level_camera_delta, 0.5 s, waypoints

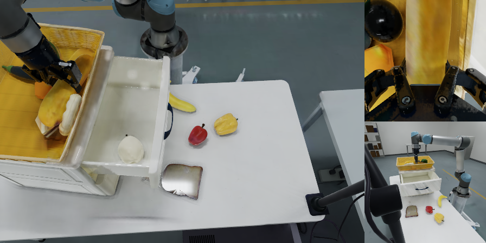R -314 586 415, 16 99 -4, 97 -17 -18, 60. Camera 967, 0 88 47, 100 0 0

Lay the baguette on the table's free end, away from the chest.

R504464500501500500460
